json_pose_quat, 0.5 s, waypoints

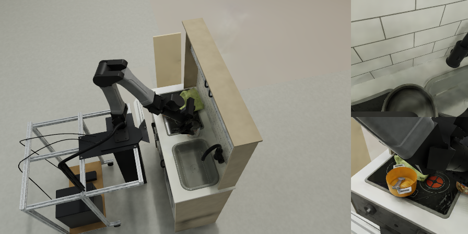R 348 -123 45, 79 -29 -55, -35 -94 -1, 62. Camera 103 -773 1135, 14 55 -82, 97 -23 0
{"arm": {"position": [0.348, -0.123, 0.045], "rotation": [0.081, 0.865, -0.157, 0.469], "gripper": 0.062}}

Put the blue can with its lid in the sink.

{"arm": {"position": [0.329, -0.145, 0.064], "rotation": [0.099, 0.862, -0.188, 0.461], "gripper": 0.048}}
